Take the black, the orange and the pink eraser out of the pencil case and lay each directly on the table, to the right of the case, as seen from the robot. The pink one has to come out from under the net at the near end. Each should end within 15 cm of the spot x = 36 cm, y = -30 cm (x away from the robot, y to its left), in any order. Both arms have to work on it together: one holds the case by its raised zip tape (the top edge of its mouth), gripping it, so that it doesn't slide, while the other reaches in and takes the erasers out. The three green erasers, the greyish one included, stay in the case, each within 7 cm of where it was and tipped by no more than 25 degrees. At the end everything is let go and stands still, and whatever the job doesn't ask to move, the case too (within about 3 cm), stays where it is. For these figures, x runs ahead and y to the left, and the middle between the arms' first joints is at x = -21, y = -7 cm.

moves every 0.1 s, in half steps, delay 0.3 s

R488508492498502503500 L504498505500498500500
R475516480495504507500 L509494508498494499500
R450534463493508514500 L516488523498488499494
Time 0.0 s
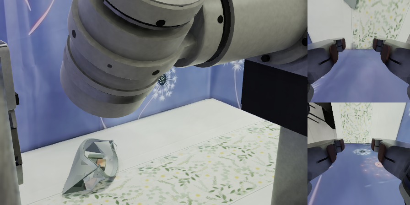C522 R606561542497600497443501582101e619438467 L423611431499600500558501419102e491459414

R429548449491512520500 L521484536499484497500e497488491
R418554439490512522500 L527484545499480497500e493486488
R416556438488512521500e534482511 L532484549498478496496
R415558437487514523500e544478525 L531484550498480496491
R410556433487512525500 L528486551499480497505e499504504
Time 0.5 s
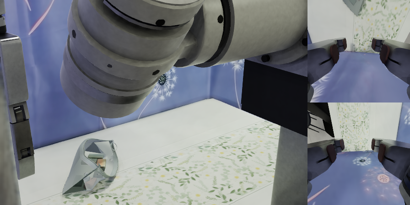C522 R594569534485599493448498586101e620438467 L427609437501600498567498426097e491459415

R413556436487512523500 L529490549498478496496e495502504
R415556437487514523500 L531490550498478496500
R415556437488514521500e518494548 L528494551498480496508
R413554440488514521500e517498560 L527494550497480498500
R408552439488514521500 L525498551497478498500
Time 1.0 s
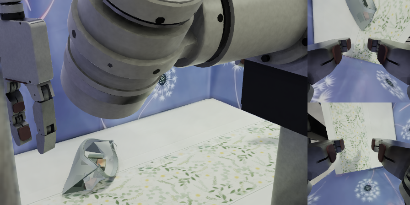C522 R571584520463592487459497591101e625435472 L434605452504600498582495443077e491460416

R410554443490516518500 L527500552499478497500e486512510
R406550446491516516500 L527500552499478497492e481512506
R405548447491516516500 L529500554498478496495
R402548448493518514500 L526504554498480496510
R403548451494520513500 L526506554498480496500
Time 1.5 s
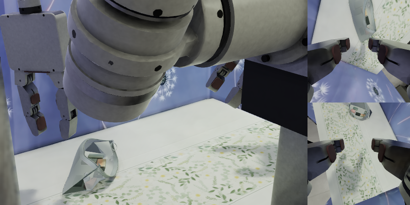C522 R546598507444582487472497596101e625437486 L442604466508600498592492461066e490465420

R401546454494518513500e422560529 L523504547498480496500
R402548455494518513500e404566495 L521504544498482496506
R401550457495520511500 L517502536498486499495
R402552455497518512500 L514502526498490499500
R404548456497516512500e412576459 L509502516498494499509
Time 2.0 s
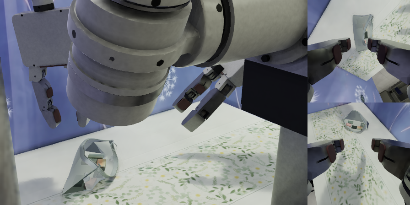C522 R519609496431572494489498599101e612449498 L449605481512599499597488481067e486472424

R408548457498516511500e433578485 L506502509500496500500
R423540464497514508500
R440534464495510507500 L498498499500500500508
R458518476497508505500e482548536 L498498496
R476514486496506502500e492534533 L498498496
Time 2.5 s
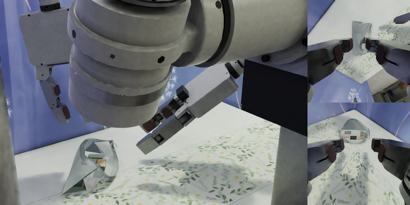C522 R494620486423564504506501600101e589467491 L452605486514599499598486489059e484476426

R489506495 L499498497499500502507
R497502498
hold
hold
L500500500500500500506
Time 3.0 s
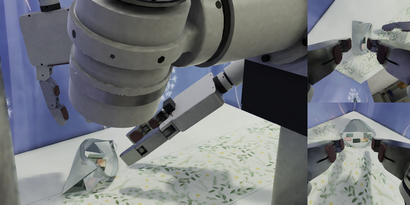C522 R486624482422562506510503599101e585476495 L452606486514599499599486490061e485476426

hold
hold
L501500498500500500509
hold
hold
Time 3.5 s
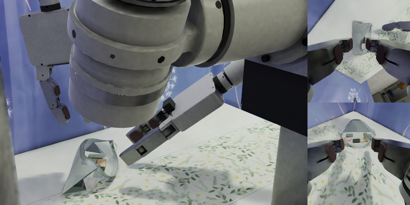C522 R486624482422562506510503599101e585476495 L452606486513599499599487490060e485476426

L500500500500500500508
hold
hold
L498500499500500500507
hold
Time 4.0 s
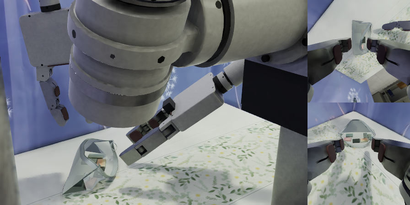C522 R486624482422562506510503599101e585476495 L452606486514599499599486490060e485476426

hold
hold
L500500500500500500507
hold
hold
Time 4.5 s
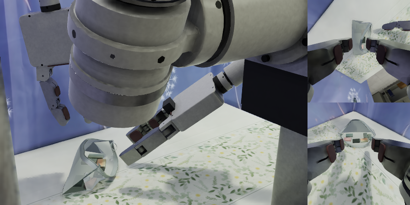C522 R486624482422562506510503599101e585476495 L452606486514599499599486490061e485476426

L500502500500500500509
hold
hold
L500500500500500500508
hold
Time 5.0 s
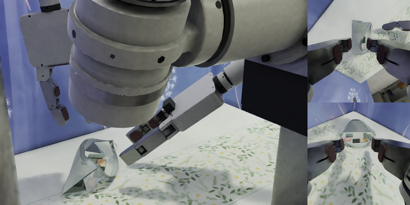C522 R486624482422562506510503599101e585476495 L452606486514599499599486490059e485476426

hold
L500500500500500500505
hold
hold
hold
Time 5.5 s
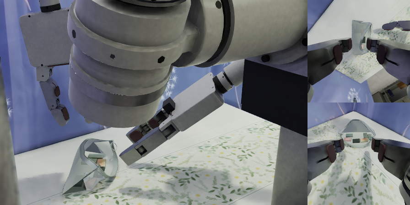C522 R486624482422562506510503599101e585476495 L452606486514599499599486490063e485476426

L500500500500500500509
hold
hold
L500500500500500500507
hold
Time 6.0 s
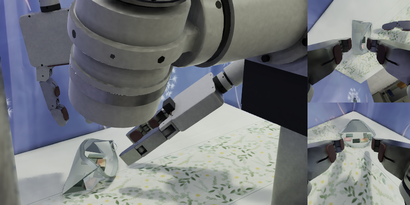C522 R486624482422562506510503599101e585476495 L452606486514599499599486490060e485476426

hold
hold
L500500500500500500507
hold
hold
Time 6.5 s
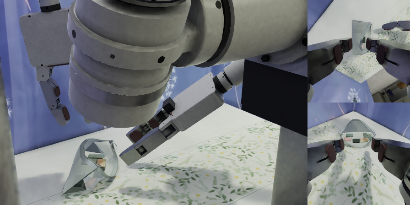C522 R486624482422562506510503599101e585476495 L452606486514599499599486490062e485476426

L500500500500500500508
hold
hold
L500500500500500500505
L500498500500500500506
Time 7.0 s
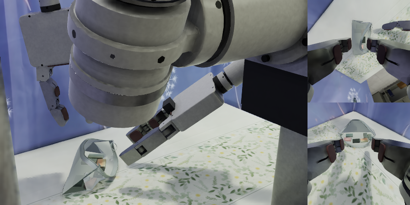C522 R486624482422562506510503599101e585476495 L452606486514599499599486490060e485476426

hold
hold
L500500500500500500508
hold
hold
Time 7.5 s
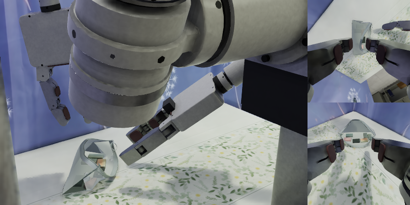C522 R486624482422562506510503599101e585476495 L452606486514599499599486490061e485476426

L499500502500500500507
hold
hold
hold
L500500500500500500508
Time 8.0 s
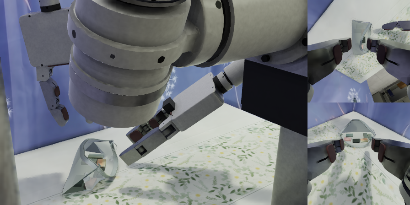C522 R486624482422562506510503599101e585476495 L452606486514599499599486490061e485476426

hold
hold
L500500500500500500508
hold
hold
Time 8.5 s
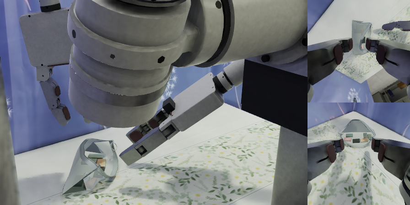C522 R486624482422562506510503599101e585476495 L452606486514599499599486490060e485476426

L500500500500500500505
L500500500500500500505
hold
hold
L500500500500500500508
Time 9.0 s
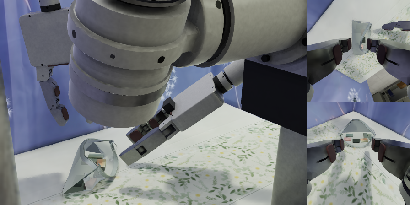C522 R486624482422562506510503599101e585476495 L452606486514599499599486490061e485476426

hold
hold
L500500500500500500509
hold
hold
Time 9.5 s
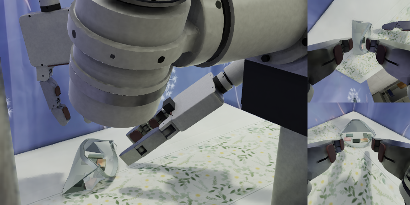C522 R486624482422562506510503599101e585476495 L452606486514599499599486490060e485476426

L500500500500500500506
hold
hold
hold
L500500500500500500508
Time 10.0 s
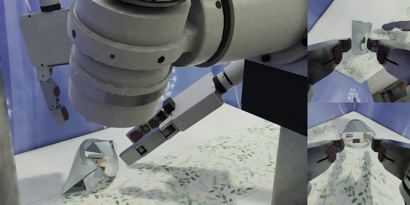C522 R486624482422562506510503599101e585476495 L452606486514599499599486490062e485476426

hold
hold
L500500500500500500509
hold
hold
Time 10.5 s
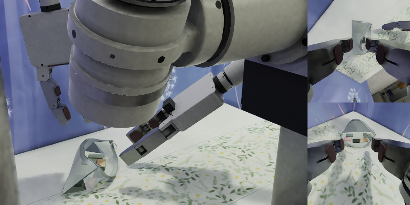C522 R486624482422562506510503599101e585476495 L452606486514599499599486490059e485476426

L500500500500500500506
hold
hold
hold
L500500500500500500507
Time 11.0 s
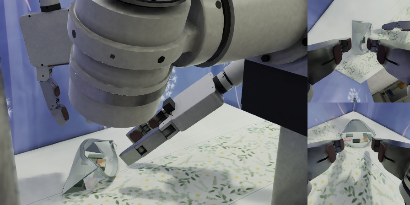C522 R486624482422562506510503599101e585476495 L452606486514599499599486490061e485476426

hold
hold
L500500500500500500508
hold
hold
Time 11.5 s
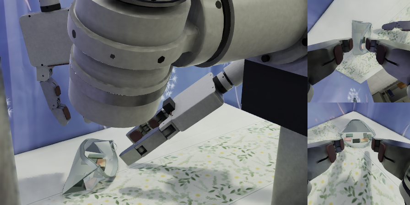C522 R486624482422562506510503599101e585476495 L452606486514599499599486490059e485476426

L500500500500500500505
L500500500500500500506
hold
hold
L500500500500500500509
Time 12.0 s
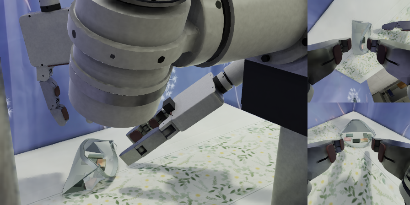C522 R486624482422562506510503599101e585476495 L452606486514599499599486490063e485476426

hold
hold
L500500500500500500507
hold
hold
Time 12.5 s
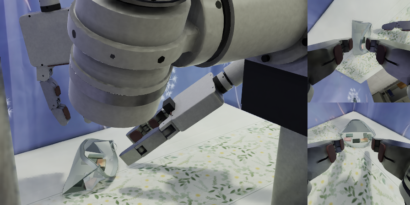C522 R486624482422562506510503599101e585476495 L452606486514599499599486490060e485476426

L500500500500500500505
L500500500500500500507
hold
hold
L500500500500500500508
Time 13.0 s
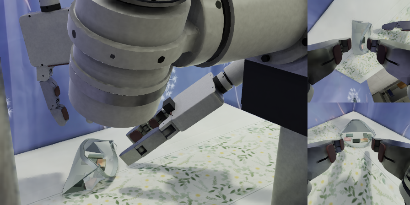C522 R486624482422562506510503599101e585476495 L452606486514599499599486490063e485476426

hold
hold
L500500500500500500509
hold
hold
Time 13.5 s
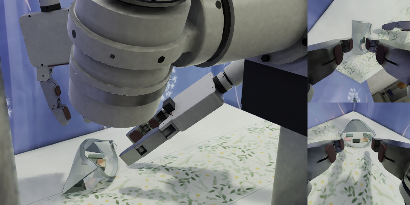C522 R486624482422562506510503599101e585476495 L452606486514599499599486490059e485476426

L500500500500500500506
hold
hold
L500500500500500500505
L500500500500500500506
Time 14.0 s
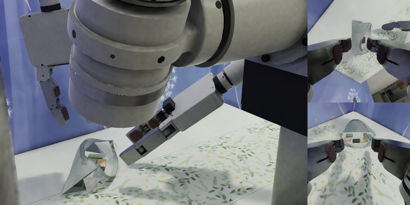C522 R486624482422562506510503599101e585476495 L452606486514599499599486490061e485476426

hold
hold
L500500500500500500507
hold
hold
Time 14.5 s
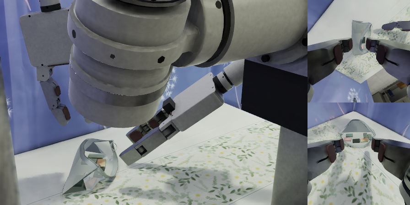C522 R486624482422562506510503599101e585476495 L452606486514599499599486490061e485476426

L500500500500500500508
hold
hold
L500500500500500500506
L500500500500500500505
